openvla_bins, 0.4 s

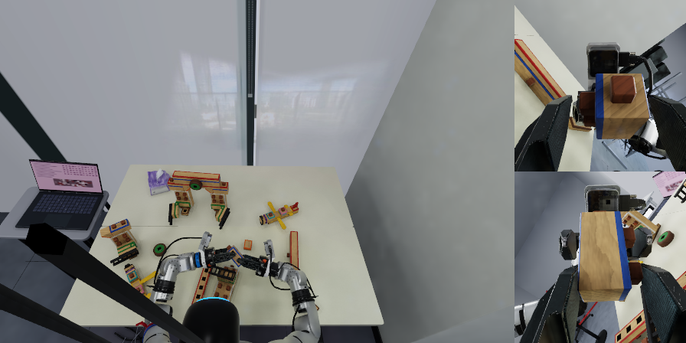R -58 301 856, -95 -31 -1, -5 12 99, 43. L -83 280 856, 98 -18 8, 6 -10 -99, 61. Camera 1000, 2 -68 -73

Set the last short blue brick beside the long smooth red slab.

128 128 128 128 128 128 0 128 128 127 128 128 129 0
